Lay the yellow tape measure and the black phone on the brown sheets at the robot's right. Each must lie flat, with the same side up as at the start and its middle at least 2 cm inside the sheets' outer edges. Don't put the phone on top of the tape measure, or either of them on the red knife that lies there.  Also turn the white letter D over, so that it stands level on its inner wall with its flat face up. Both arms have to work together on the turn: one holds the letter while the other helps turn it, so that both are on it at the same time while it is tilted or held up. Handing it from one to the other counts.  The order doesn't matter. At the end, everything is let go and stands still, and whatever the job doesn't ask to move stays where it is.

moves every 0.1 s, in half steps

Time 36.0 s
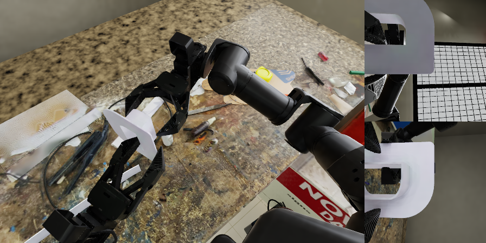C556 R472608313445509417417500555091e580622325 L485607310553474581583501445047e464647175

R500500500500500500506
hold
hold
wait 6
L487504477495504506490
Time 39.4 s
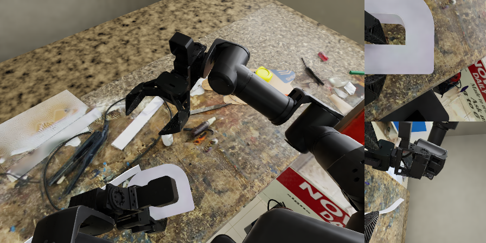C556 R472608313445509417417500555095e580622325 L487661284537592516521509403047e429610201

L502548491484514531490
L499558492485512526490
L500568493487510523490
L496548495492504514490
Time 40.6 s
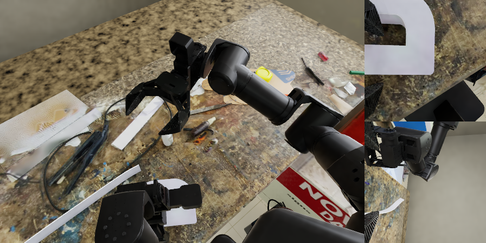C556 R472608313445509417417500555095e580622325 L488681282517598502510500401078e433609214

hold
hold
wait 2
L497478500
L499456502
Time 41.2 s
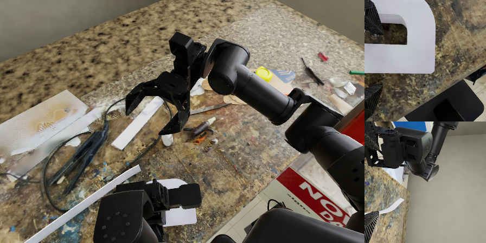C556 R472608313445509417417500555095e580622325 L488679282517598501511499401080e432608214

L488434503503500500514
L474426500502500501514
L457424500502500501511
L449424501503500500505
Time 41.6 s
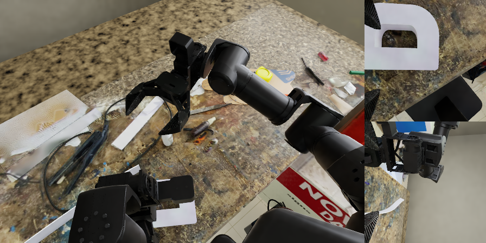C556 R472608313445509417417500555095e580622325 L482665281518598501511499401094e429600212

L443426499
L443426499
L453438499e480446477
L460448502e483448482
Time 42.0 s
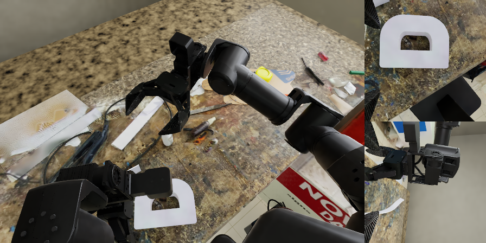C556 R472608313445509417417500555095e580622325 L472652280518598501511499401094e424592206

L473470502
L490490503
L500500500
hold
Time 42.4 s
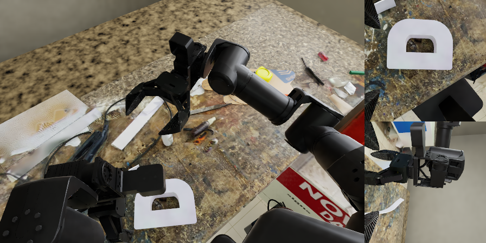C556 R472608313445509417417500555095e580622325 L470650281518598502511500401094e423589205

hold
hold
hold
hold
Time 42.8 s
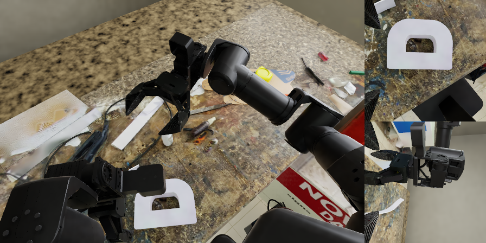C556 R472608313445509417417500555095e580622325 L470650281518598502511500401094e423589205

hold
hold
hold
hold
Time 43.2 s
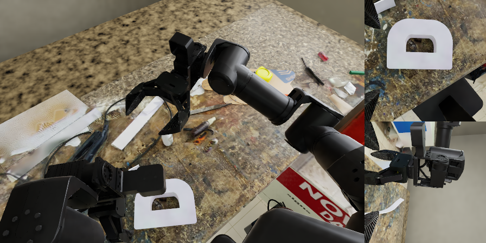C556 R472608313445509417417500555095e580622325 L470650281518598502511500401094e423589205

hold
hold
hold
hold
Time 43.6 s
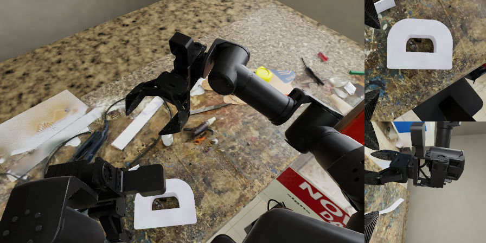C556 R472608313445509417417500555095e580622325 L470650281518598502511500401094e423589205

done
